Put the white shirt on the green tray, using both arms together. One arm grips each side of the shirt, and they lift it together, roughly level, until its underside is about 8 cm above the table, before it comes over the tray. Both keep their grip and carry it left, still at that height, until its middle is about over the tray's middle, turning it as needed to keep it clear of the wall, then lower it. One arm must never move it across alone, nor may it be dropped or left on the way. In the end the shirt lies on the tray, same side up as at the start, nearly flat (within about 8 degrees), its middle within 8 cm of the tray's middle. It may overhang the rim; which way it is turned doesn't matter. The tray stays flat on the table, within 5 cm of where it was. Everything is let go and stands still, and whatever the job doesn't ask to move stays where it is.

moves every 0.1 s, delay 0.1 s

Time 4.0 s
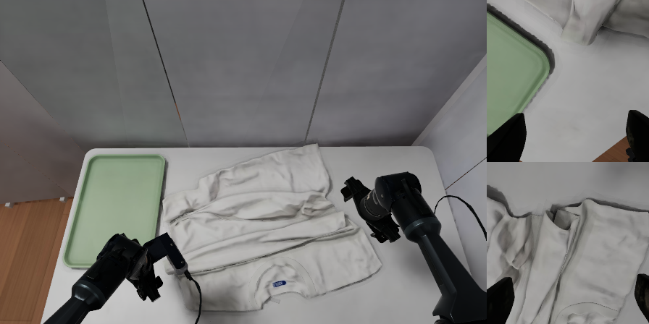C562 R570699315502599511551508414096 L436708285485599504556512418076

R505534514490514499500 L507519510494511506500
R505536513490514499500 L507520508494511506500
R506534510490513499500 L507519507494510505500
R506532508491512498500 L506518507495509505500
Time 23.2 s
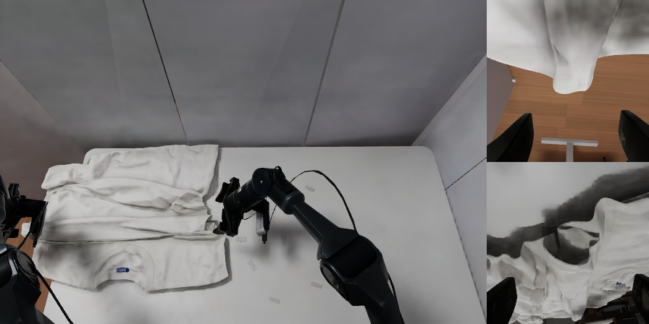C562 R478720322441580491497487401092 L342717318468595498509501400066

R502496499 L497490503
R501496499 L497492503
R501497500 L498495502
L498498501
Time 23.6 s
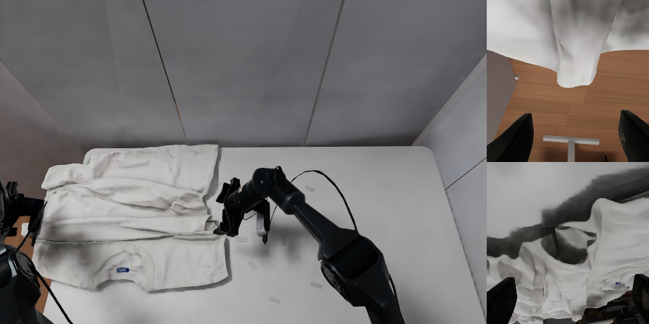C562 R479719322441581491497486401092 L341714319467594500509503400066

hold
hold
hold
hold
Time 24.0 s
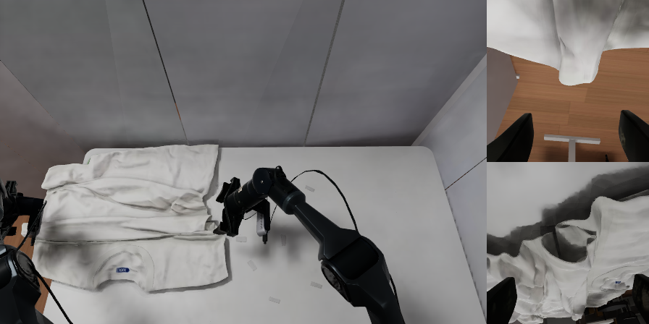C562 R479719322441581491497486401092 L341714320467594500509503400066

hold
hold
hold
hold
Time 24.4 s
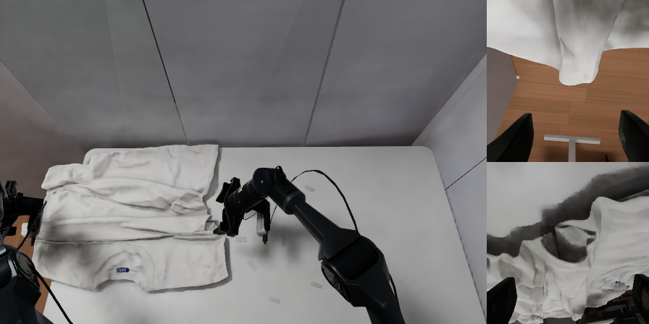C562 R479719322441581491497486401092 L341714320467594500509503400066

hold
hold
hold
hold
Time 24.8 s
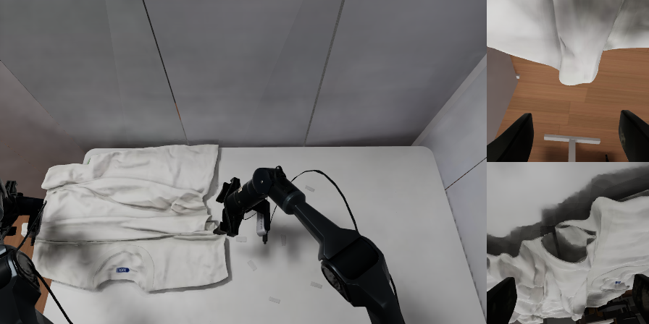C562 R479719322441581491497486401092 L341714320467594500509503400066

done
